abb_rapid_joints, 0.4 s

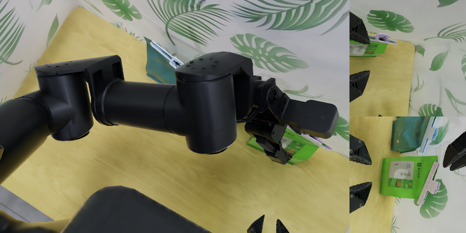R joints 69 -23 3 -128 -9 -4 -4, 188 -211 191, 81 22 -54, 26 -97 0, 32. L joints -34 12 -57 -118 -6 78 -48, 352 -150 276, 8 -62 -78, -99 -13 0, 49. Camera 163 31 987, 15 9 -98, 52 -85 0
T_ROB_R: MoveAbsJ [68.5,-23.1,2.8,-127.9,-8.7,-4.4,-3.6], vmax, fine, tool0;
T_ROB_R: g_MoveTo 32.1;
T_ROB_L: MoveAbsJ [-34.3,11.6,-57.3,-117.7,-5.9,77.9,-48.1], vmax, fine, tool0;
T_ROB_L: g_MoveTo 49.0;

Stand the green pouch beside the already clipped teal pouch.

T_ROB_R: g_MoveTo 32.6;
T_ROB_L: MoveAbsJ [-26.6,17.9,-58.2,-129.3,-7.2,80.3,-45.6], vmax, fine, tool0;
T_ROB_L: g_MoveTo 50.1;
